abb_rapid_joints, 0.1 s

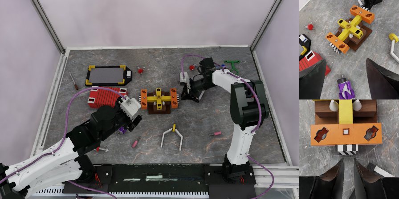R joints 10 114 76 -39 -51 -74, 366 -127 57, 0 79 -61, 100 0 0, 14. L joints -52 45 34 -8 -11 12, 214 91 213, 72 -62 -32, -69 -67 -26, 63. Camera -172 6 956, 50 3 -86, 1 -100 -3
T_ROB_R: MoveAbsJ [10.2,114.5,75.7,-39.3,-50.8,-74.2], vmax, fine, tool0;
T_ROB_R: g_MoveTo 14.0;
T_ROB_L: MoveAbsJ [-52.5,45.1,34.1,-8.1,-11.1,12.0], vmax, fine, tool0;
T_ROB_L: g_MoveTo 63.0;

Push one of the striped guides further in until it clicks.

T_ROB_R: MoveAbsJ [12.1,115.4,76.7,-39.3,-50.8,-74.2], vmax, fine, tool0;
T_ROB_R: g_MoveTo 13.7;
T_ROB_L: g_MoveTo 64.1;
